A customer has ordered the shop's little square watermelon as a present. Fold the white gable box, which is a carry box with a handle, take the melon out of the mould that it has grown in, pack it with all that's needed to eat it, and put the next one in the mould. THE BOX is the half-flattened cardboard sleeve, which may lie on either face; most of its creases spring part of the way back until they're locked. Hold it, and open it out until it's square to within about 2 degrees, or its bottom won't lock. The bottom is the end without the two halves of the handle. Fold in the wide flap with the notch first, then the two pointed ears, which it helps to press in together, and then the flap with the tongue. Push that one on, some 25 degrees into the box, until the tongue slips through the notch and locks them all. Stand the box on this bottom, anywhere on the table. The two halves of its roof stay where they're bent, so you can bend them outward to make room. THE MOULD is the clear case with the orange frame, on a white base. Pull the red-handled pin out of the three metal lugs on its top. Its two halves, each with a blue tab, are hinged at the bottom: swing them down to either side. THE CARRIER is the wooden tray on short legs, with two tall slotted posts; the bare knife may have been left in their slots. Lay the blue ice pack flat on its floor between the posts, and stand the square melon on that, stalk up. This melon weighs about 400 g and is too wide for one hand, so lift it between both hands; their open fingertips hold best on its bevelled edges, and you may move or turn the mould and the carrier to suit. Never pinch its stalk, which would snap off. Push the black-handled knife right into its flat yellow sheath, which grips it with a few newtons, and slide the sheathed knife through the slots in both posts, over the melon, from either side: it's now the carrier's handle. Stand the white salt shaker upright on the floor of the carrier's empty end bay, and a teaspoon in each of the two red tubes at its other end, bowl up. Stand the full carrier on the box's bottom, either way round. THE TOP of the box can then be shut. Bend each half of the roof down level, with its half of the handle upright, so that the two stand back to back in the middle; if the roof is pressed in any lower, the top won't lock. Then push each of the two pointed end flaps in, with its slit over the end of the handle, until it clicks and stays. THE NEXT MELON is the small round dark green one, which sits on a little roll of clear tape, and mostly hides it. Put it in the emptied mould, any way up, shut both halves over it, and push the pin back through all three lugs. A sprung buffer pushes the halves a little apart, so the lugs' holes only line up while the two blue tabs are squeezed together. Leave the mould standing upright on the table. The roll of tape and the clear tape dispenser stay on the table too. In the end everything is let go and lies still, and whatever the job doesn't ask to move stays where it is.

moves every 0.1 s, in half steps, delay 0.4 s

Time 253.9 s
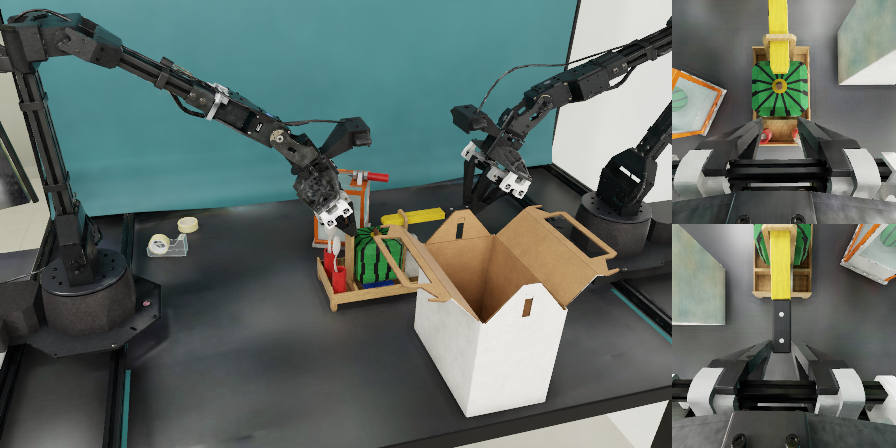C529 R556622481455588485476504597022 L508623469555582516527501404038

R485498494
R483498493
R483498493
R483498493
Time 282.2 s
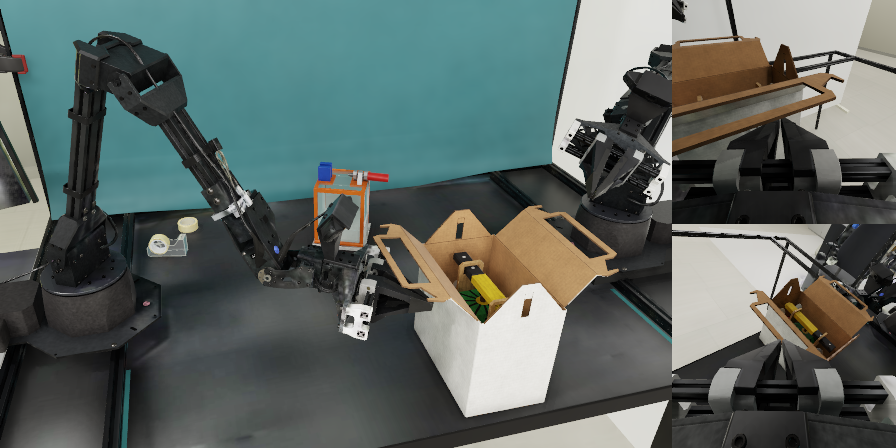C529 R593594439449537422414473543000 L534616408597511479479499402000

R466526503467524493500
R462528504465526490500
R458532503466526486500
R454532502469526485500
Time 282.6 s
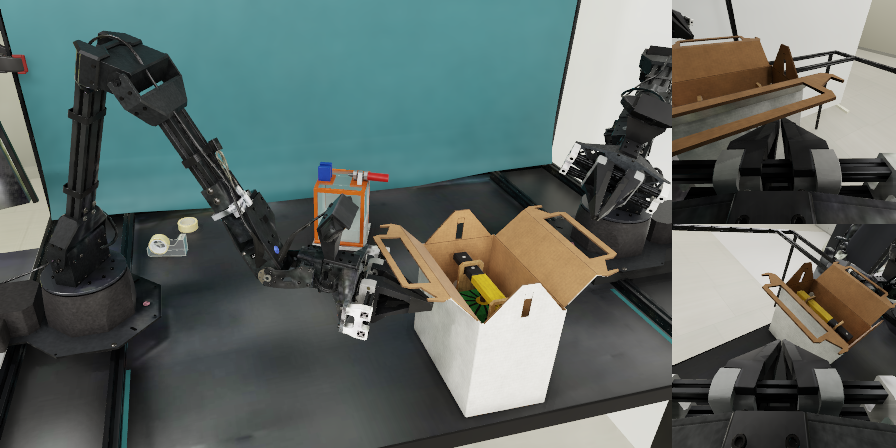C529 R595602440450535421413477545000 L534616408597511479479499402000

R451528482482518491500
R452520470493510496500
R458512463
R464502465496502501500
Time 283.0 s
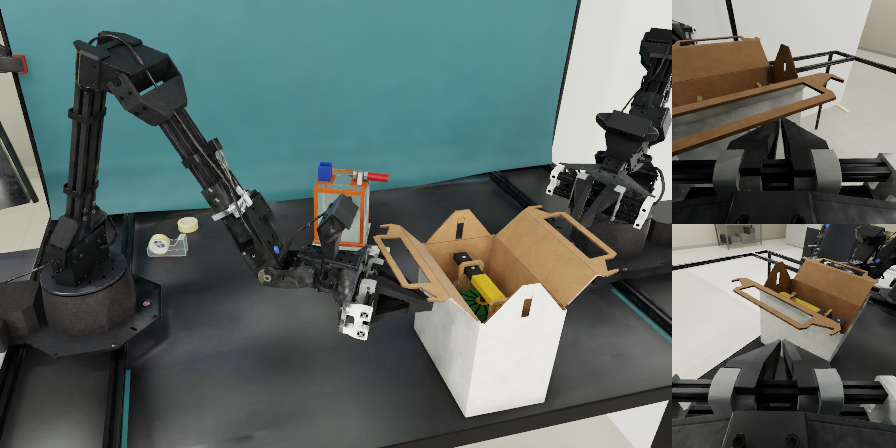C529 R587608442438522425423498563000 L534616408597511479479499402000

R474500474
R480498476
R482496476
R484496477
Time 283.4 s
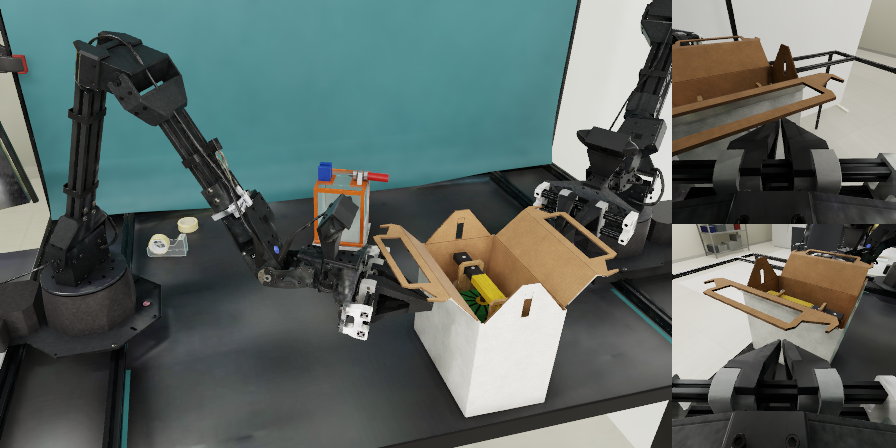C529 R580612438434522428426501568000 L534616408597511479479499402000

R485498479
R485496481495498503500
R485498481
R485496481
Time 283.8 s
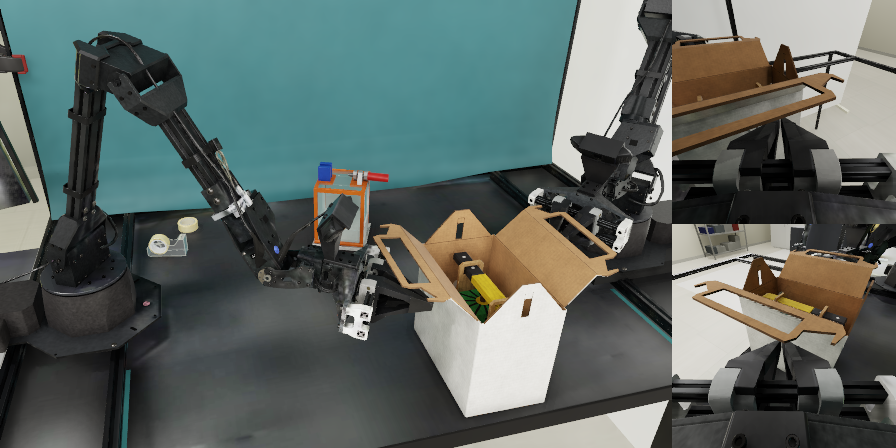C529 R578613435434521428426502568000 L534616408597511479479499402000

R490494485
R494496490
R496494493
R496496493
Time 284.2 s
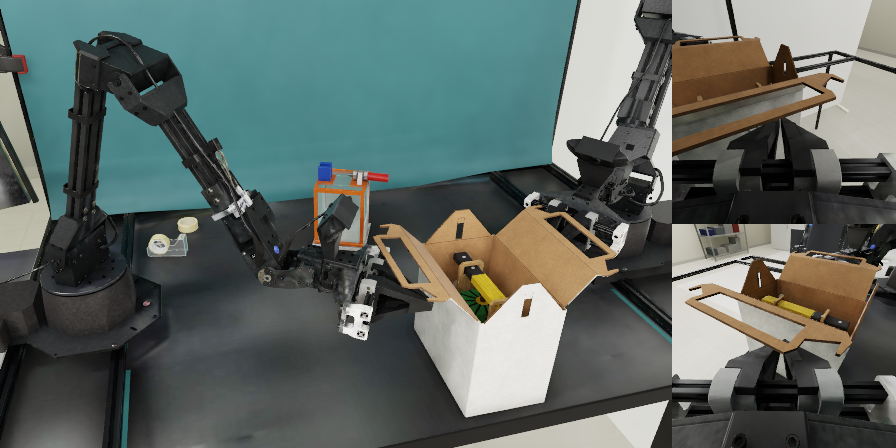C529 R576613433434520428426502568000 L534616408597511479479499402000

R496494493
R498494493
R500496494
R499498496
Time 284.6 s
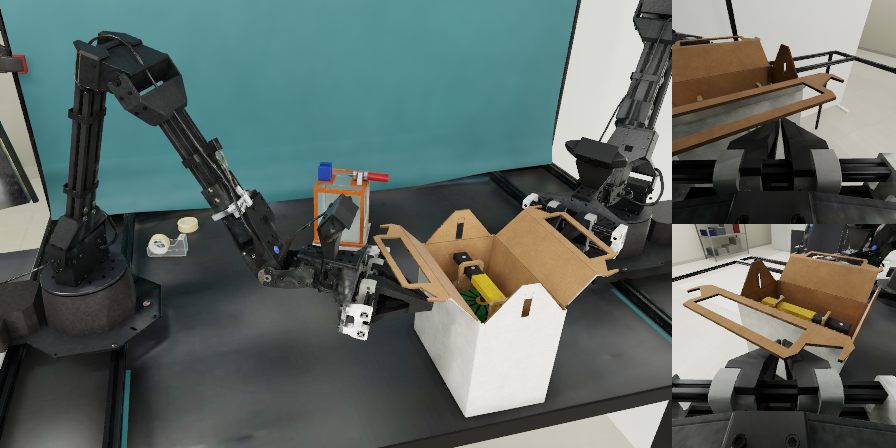C529 R575613432434520427426502567000 L534616408597511479479499402000

hold
hold
hold
hold
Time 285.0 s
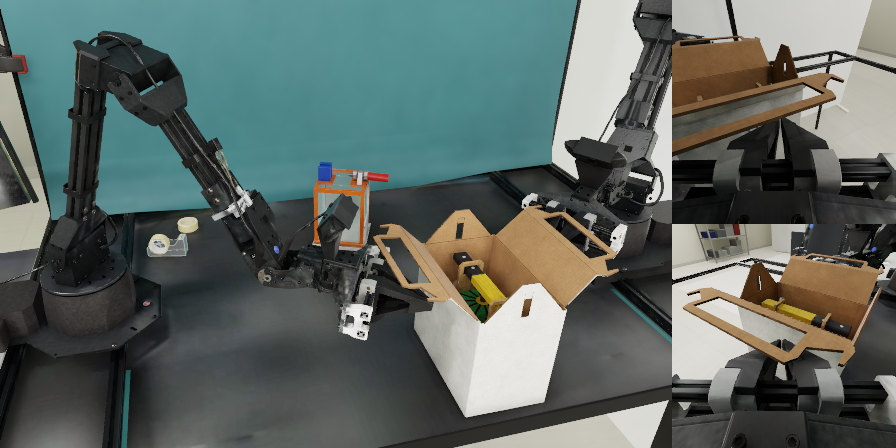C529 R575613432434519427426502567000 L534616408597511479479499402000

R493484502507502490500 L504480501502498509500
R486468504516502482500 L506460502503498519500
R476460506524506475500 L515440506505498528500
R469462506528506475500 L519436514509498534500
R465472500528506473500 L529448521510496538500
R459476499527506470500 L535458522510496540500
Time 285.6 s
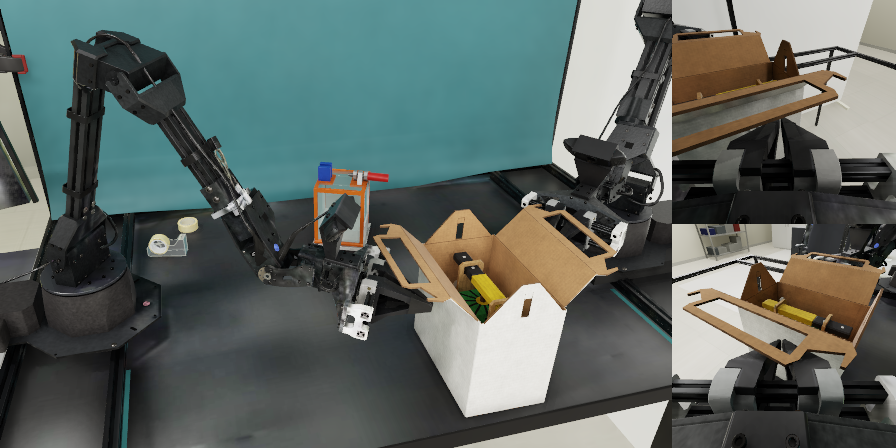C529 R574610431435526428426504567000 L534615408596518479479499402000

R450486492526508474500 L547470519508496538500
R443494488525508476500 L555474520509494536500
R446502487522508481500 L560488517508494529500
R454504487518506486500 L553500517508496523500
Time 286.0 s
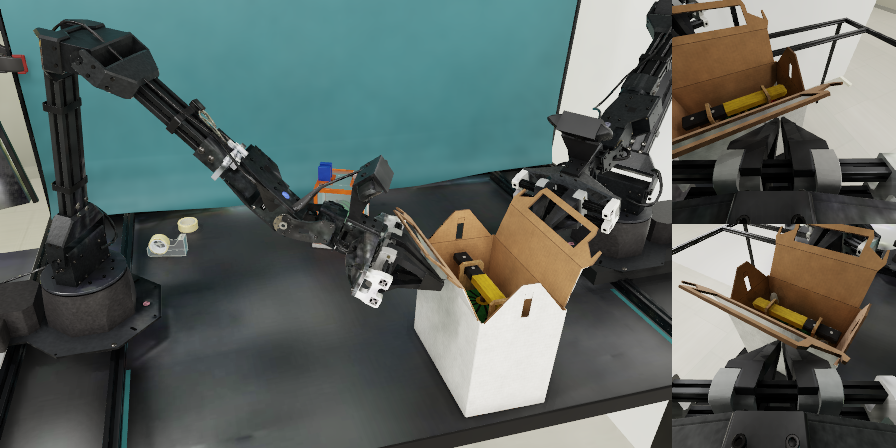C529 R568606431439548437430505571000 L539608410589542482481499402000

R463506492513504491500 L544500514506496516500
R472510496508502492500 L534504514503496513500
R477510500507502491500 L527506514503498511500
R483508501505502495500 L519506514502498509500
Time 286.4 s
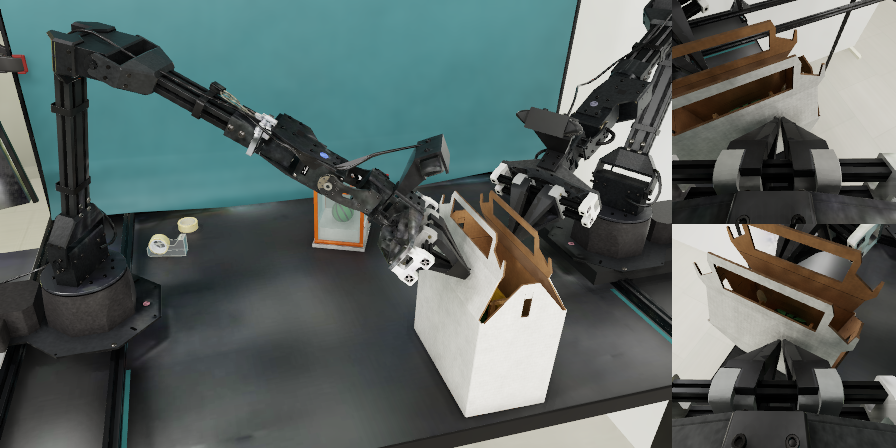C529 R559607428444564447434504575000 L548607411579559486483499401000

R487506501505502497500 L514504510502498507500
R491508502505502495500 L512506510
R491506502 L509504511501498502500
R491506504503502497500 L509504511501498504500
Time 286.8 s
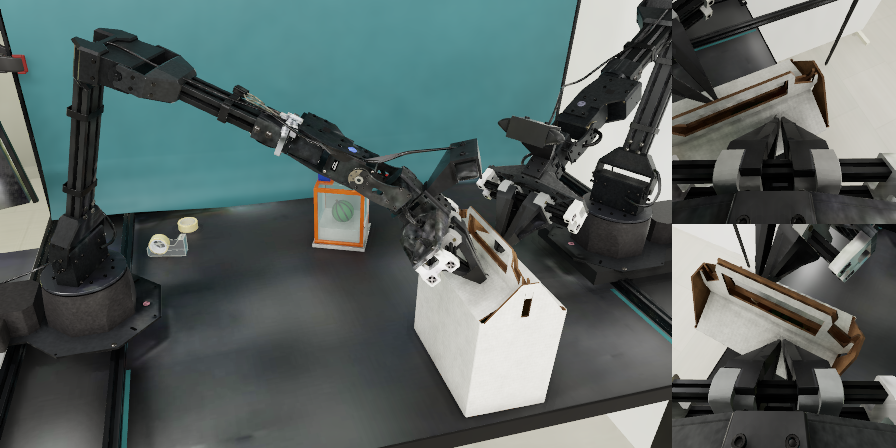C529 R556610427447569450434504575000 L552610412574566488484499401000

R493508504503502497500 L509506511502498507500
R493506504 L507502510
R495500503 L506498510
R495498505 L506494508
